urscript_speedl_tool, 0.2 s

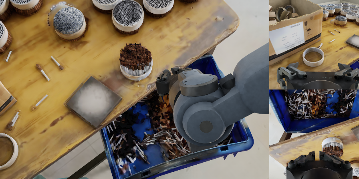R 79 806 322, -10 81 58, -97 4 -22, 11. L -296 824 68, -6 57 82, 100 0 8, 103. Camera 904, 0 95 33, 100 0 0

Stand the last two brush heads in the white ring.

speedl(in_tool([0.003, -0.041, -0.010, 0.00, 0.00, 0.00]), a=5) # right
rq_move(227) # right
speedl(in_tool([0.000, 0.000, 0.000, 0.00, 0.00, 0.00]), a=5) # left
rq_move(0) # left
